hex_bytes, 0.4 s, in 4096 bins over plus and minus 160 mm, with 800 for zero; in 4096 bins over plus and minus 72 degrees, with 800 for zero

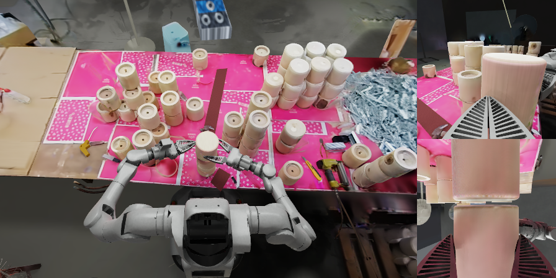R 15 1194 584, -89 3 45, -46 -1 -89, 115. L -75 1199 615, 89 24 39, 40 0 -92, 0. Camera 1525, 0 88 47, 100 0 0

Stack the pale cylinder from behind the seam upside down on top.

8638028098008008001157A57FE813800800800FFF
